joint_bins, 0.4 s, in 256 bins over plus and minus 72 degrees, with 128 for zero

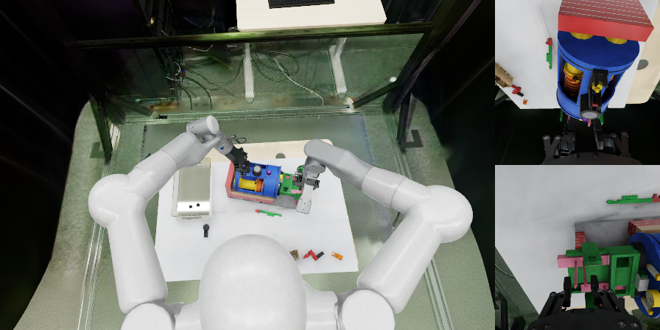R joints 98 44 -118 -90 -6 -29 65, 429 -215 175, 0 -1 -100, 26 96 -1, 25. L joints -98 15 117 -58 119 -19 64, 500 1 248, -12 -48 -87, 99 -9 -9, 24. Camera 30 4 1229, 43 -1 -90, -6 -100 -2

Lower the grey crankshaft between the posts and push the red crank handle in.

141 138 117 95 129 175 132 89 128 148 119 94 96 82 91 85
